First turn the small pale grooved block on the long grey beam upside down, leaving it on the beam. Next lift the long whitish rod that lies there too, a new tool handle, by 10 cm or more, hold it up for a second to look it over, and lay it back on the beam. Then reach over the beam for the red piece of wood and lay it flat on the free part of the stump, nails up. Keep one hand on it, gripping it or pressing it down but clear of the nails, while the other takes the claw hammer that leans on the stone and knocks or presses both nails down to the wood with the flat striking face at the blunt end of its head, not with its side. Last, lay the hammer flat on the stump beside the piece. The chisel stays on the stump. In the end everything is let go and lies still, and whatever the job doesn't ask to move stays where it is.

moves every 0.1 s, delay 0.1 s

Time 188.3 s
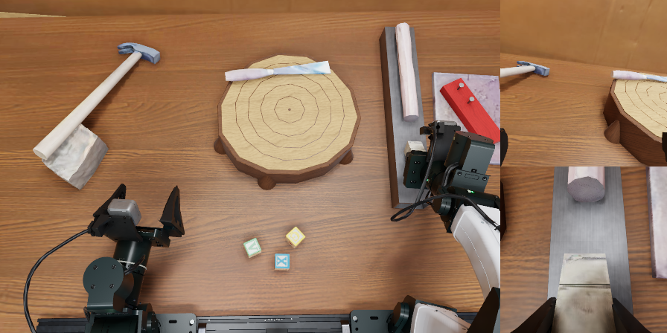C570 R585703325500579562600504495030 L452680301512511599598480490098

R503478506484499497490
R503483505482498498490
R503486507482498498490
R503488509483498498490
R503491510482498498490
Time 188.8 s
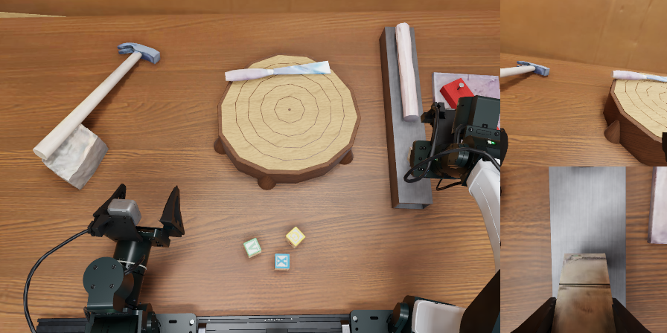C570 R585699321498595532600504495030 L452680301512511599598480490098

R503493509482498498490
R502494509482498498490
R502495509481498498490
R502496508480498498490
R503497508480499498490
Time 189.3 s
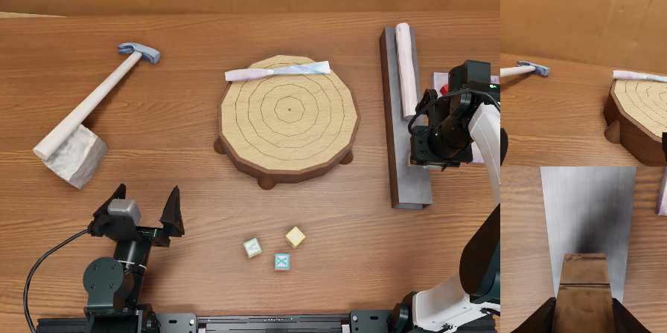C570 R585699320497600499600503495030 L452680301512511599598480490098

R502498507481499498490
R502499508482499498490
R502505508486500498490
R502510508491500498490
R501507506495500498490
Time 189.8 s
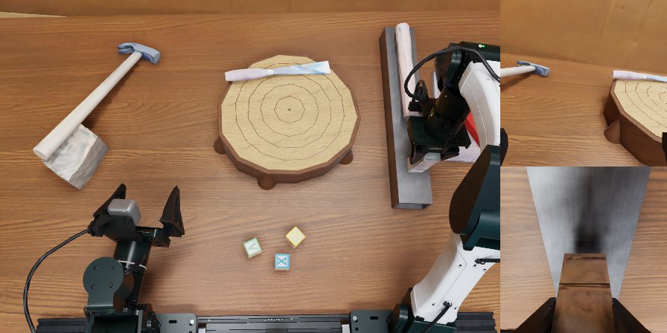C570 R585702320496595468600503496030 L452680301512511599598480490098

R501505505498500498490
R500505506
R501506506
R500505505
R500504504
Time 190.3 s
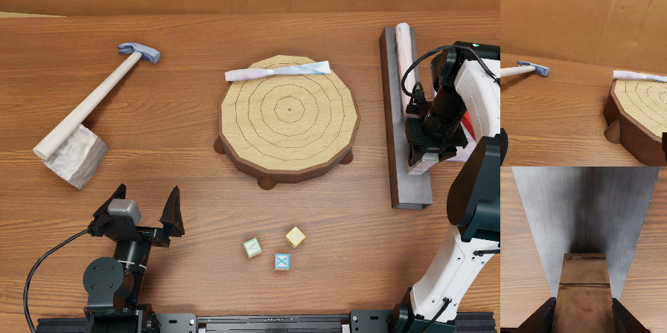C570 R585703320496594466600503496030 L452680301512511599598480490098

R500504503
R500504503
R500503503499500498537
R500503503499500498537
R500503503500500498521
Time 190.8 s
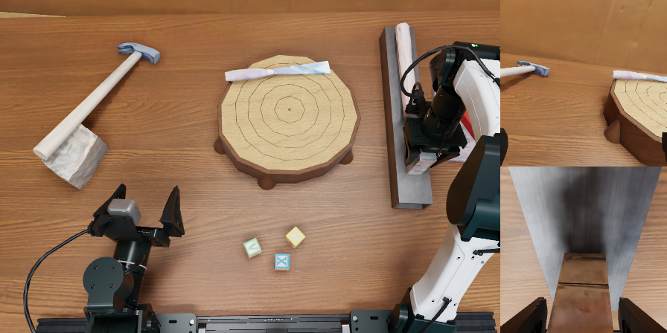C570 R585704320496594466600502496055 L452680301512511599598480490098

R501500504
R501499503
R501498503
R500499503506500500500
R500499503510500500500
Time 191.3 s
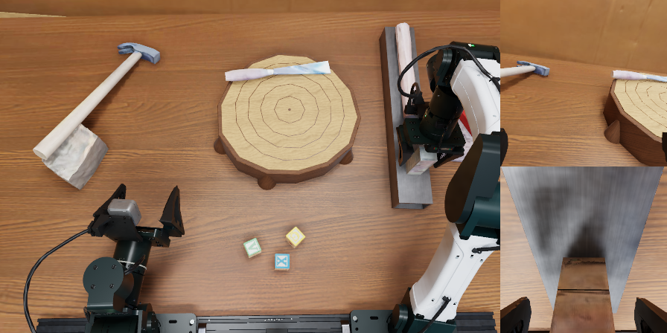C570 R585705322498595468600501496066 L452680301512511599598480490098

R499497497515500500500
R498491493520500500500
R498486493524500500500
R498487491524499501500
R497491490522499502500
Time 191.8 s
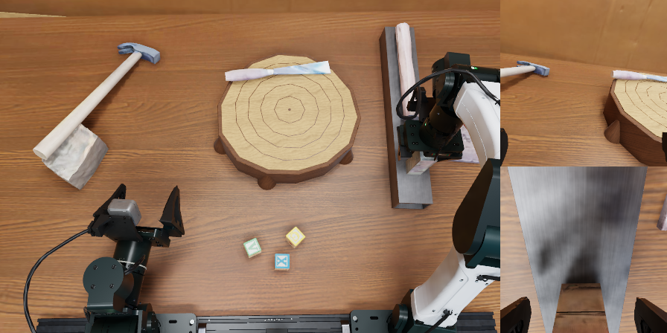C570 R586706324502600494600498496066 L452680301512511599598480490098

R497494489521499502500
R498495489522499502500
R498495488522498502500
R498495489522498503500
R497496489522498503500
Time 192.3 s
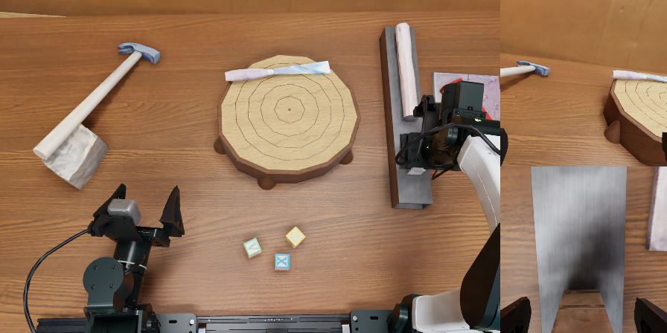C570 R586704325504596529600497495066 L452680301512511599598480490098

R497497489522497502500
R496498488522497502500
R496499489522497502500
R496501489521497502500
R496502489521497502500
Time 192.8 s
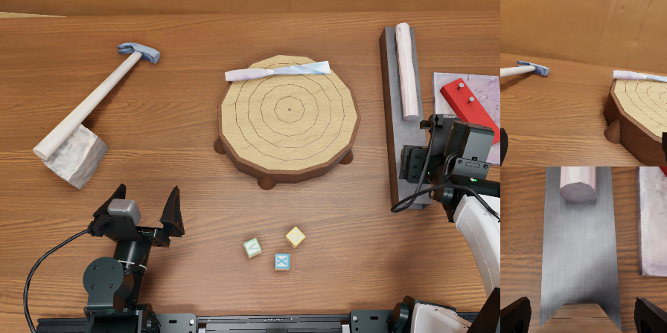C570 R586701325505576564600498494066 L452680301512511599598480490098

R496502489521497501500
R496503488521497501500
R496504488520497501500
R495506488520497502500
R495506488519497502500
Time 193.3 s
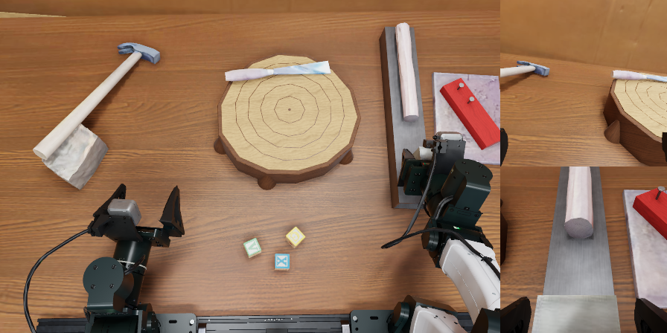C570 R586699326506550587600496495066 L452680301512511599598480490098

R495513487513498504500
R495518486508498504500
R496516487503498504500
R496515488498498504500
R497509490498499503500
